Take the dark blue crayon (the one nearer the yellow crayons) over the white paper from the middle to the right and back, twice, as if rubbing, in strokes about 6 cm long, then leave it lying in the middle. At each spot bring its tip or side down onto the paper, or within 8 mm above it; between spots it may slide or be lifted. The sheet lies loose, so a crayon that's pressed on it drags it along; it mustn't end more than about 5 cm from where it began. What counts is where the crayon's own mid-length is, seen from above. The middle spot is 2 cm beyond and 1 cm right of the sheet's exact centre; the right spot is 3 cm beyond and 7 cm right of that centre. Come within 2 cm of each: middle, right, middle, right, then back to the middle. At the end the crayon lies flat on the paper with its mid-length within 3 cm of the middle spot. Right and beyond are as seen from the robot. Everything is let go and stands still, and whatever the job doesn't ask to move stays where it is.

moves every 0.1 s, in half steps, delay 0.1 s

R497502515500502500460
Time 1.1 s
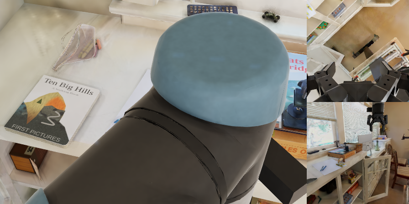C548 R518614293502600500556499417085

R495506531500502500460
R486514573500504500460
R479522602500506500460
R473530634498510501460
R472534643498510501470
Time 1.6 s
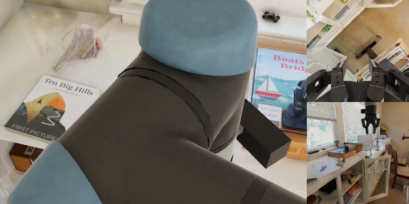C548 R515616307502600500554499416037

R472536648498510501484
R470536647501510502500
R470538647501512502500
R470542647500512503500
R470544647498510501500
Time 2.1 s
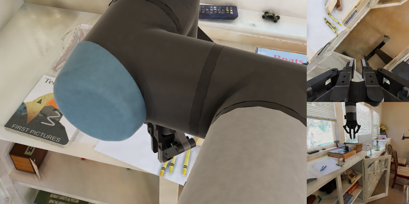C548 R509624341501600501546500411014

R472546645498510501500
R472546645500510500500
R472548645498510501500
R471550644498510501500
R469552642498510501500
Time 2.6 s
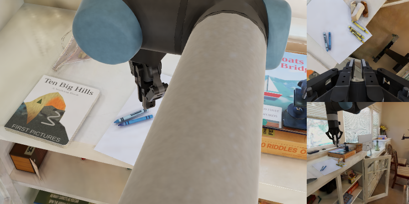C548 R503634374501600500539500408014

R474548623498510501500
R478544606498508501500
R485532568
R487524546
R493514516
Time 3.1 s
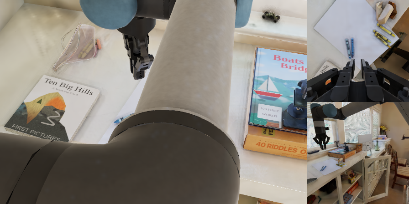C548 R498642399500600500534500406014

R495510507
R497506497
R497506497
R499504498
hold
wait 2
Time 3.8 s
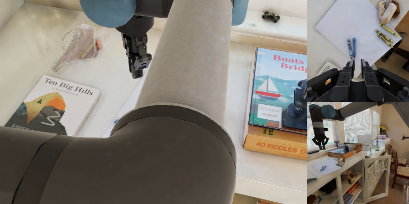C548 R498644401500600500534500406014

hold
R501514502
R502528506
R508566512
R511594519
R513614518
R512614516
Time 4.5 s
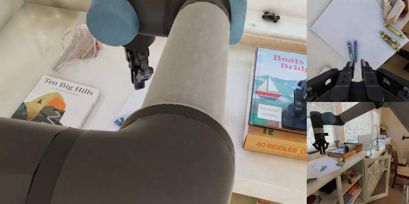C548 R498656403500600499534499406014

R509600511
R508586506
R505558503
R506540500
R503516500
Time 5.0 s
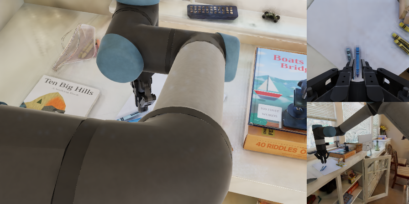C548 R500675405500600499534499406014

R503508500
hold
hold
hold
hold
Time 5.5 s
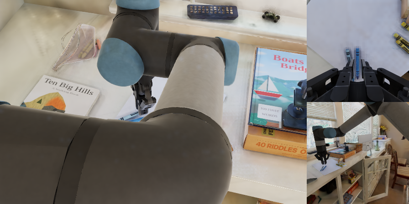C548 R500677405500600499534499406014

R507502502
R511506504
R515516505501502502500
R518524508
R515530505
R510530502
R504524502
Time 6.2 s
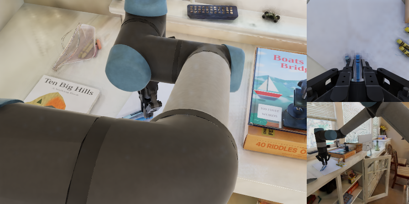C548 R503681406499600500533500406014

R503520500
R503514500
R502510499
R501506502
hold
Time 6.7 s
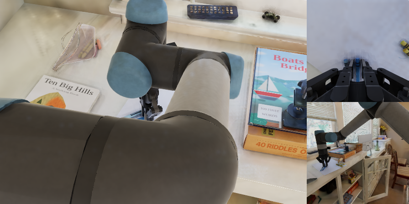C548 R503685406499600500533500405014

hold
hold
hold
R500500500502500499486
R500500500502500499486
R502498499500500500487
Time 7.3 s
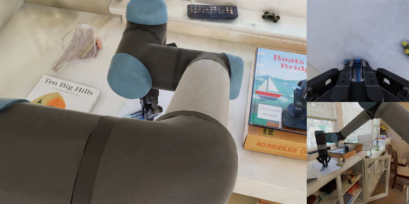C548 R503685406500600500533500405010

R499498498499500498493
R500498500500500500493
R500500500500500500493
hold
hold
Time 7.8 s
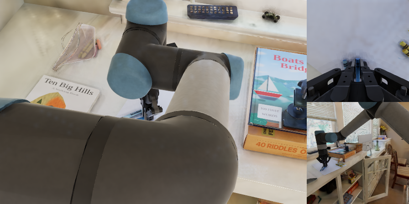C548 R503685406500600500533500405007

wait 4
R501492502
R501484502
R516470510500482500493
R531458515502464499493
R551470525502446499493
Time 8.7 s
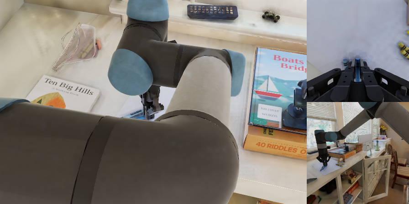C548 R504683406500600499538500408007

R558490527502440499493
R559508529500440500493
R552514524500444500493
R543518519500454500493
R536516514500462500493
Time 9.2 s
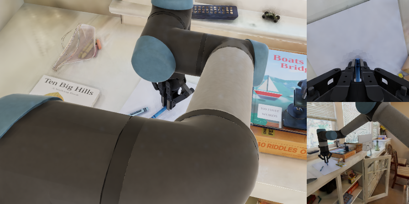C548 R516682412500600500574500433007

R523512509500480500493
R515510505500492500493
R507506502
R504504502
hold
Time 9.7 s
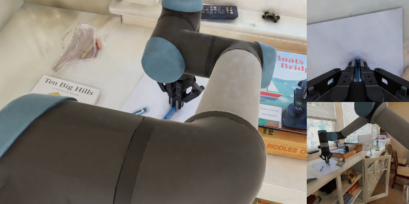C548 R520684414500600500582500443007

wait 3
R517500498
R534500497
R559500492
R569502488
R566500488
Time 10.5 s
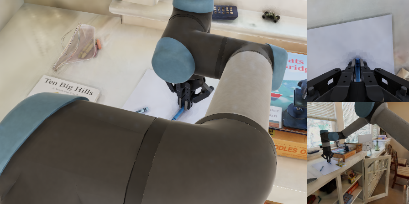C548 R527684413500600500582500443007

R553500488
R530500492
R515500495
R484500503
R466500506
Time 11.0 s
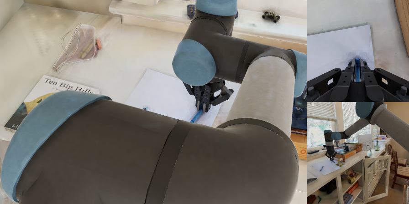C548 R536684411500600500582500443007

R440500510
R428500512
R428500512
R440498510
R483500502
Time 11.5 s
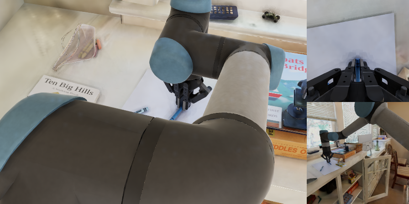C548 R523684414500600500582500443007

R520500496
R557500490
R567500490
R565500489
R552500490
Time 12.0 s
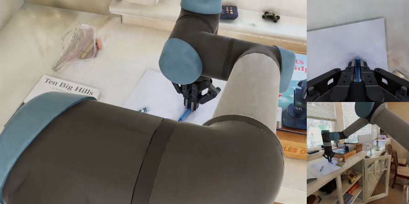C548 R530684413500600500582500443007

R530498492
R515498495
R486498502
R466498506
R443498510
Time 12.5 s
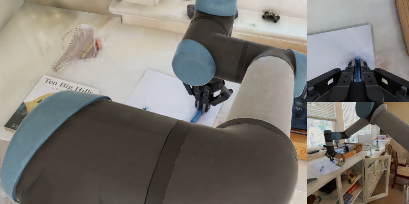C548 R535684412500600500582500443007

R431498512
R433498510
R443498507
R467502505
R483504502
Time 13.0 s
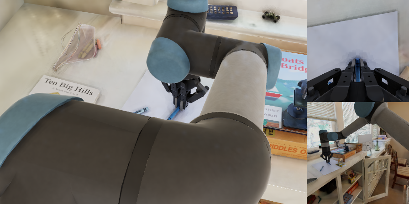C548 R522684414500600500582500443007

R494504500
R494502500
R496500501
hold
hold
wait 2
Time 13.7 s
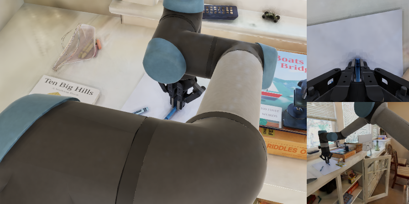C548 R521685414500600500582500443007

R499502498500500500523
R499500498500500500523
R499488498500500500523
R500474500500500500513
R499440498
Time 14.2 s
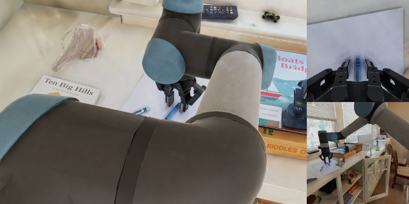C548 R520684414500600500582500443029

R497412497
R492380488
R487366482
R487388482
R488420486
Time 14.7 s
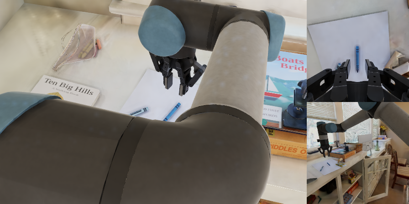C548 R519665411500600499582500443030

R495462494
R497476497
R500490500
R500490500
R500490500
R500490500
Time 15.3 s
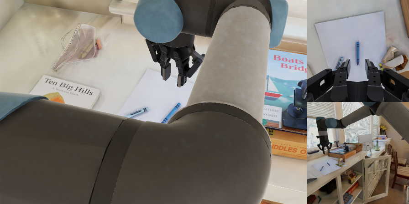C548 R517658410500600500582500443030

R500492500
R500496500
hold
hold
hold
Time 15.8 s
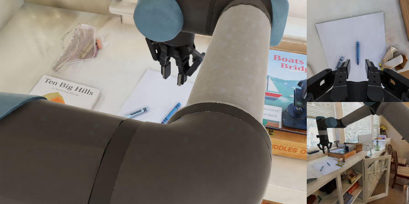C548 R517658410500600500582500443030

hold
hold
hold
hold
hold
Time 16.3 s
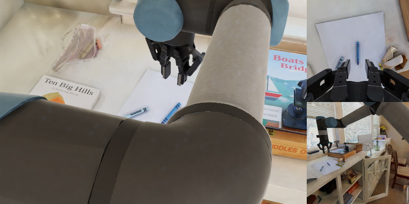C548 R517657410500600500582500443030

hold
hold
hold
hold
hold
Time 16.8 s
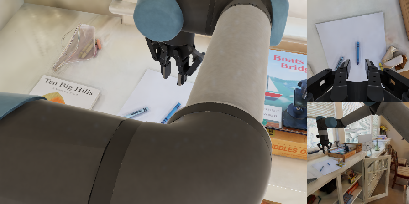C548 R517657410500600500582500443030

done
